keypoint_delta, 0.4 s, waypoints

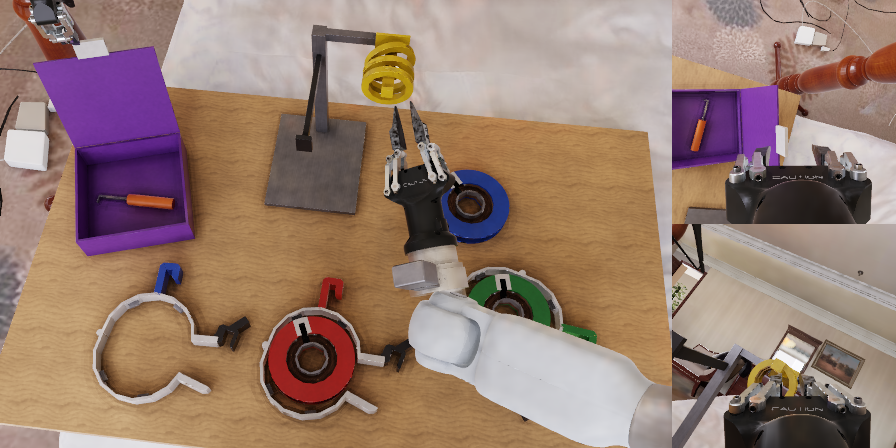R 92 731 526, -16 -28 95, 87 -50 0, 22. L -352 678 633, -6 94 34, -17 -34 92, 53. Camera 1072, 0 90 44, 100 0 0

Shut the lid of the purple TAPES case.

R500500500496502500504497500 L503549499498498505501502497
